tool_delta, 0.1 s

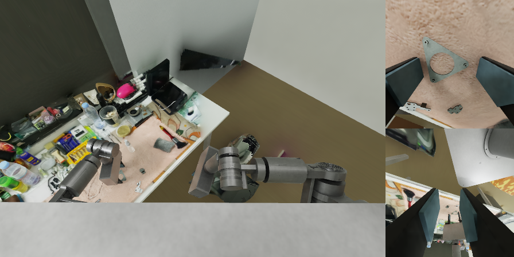R 12 690 233, -29 95 9, -31 -1 -95, 25. L -346 857 314, 1 100 0, -8 0 100, 73. Base. Camera 875, 1 83 56, 100 -1 0

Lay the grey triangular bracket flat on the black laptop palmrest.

R500500500500500500501 L502498502500501500501 B500500500
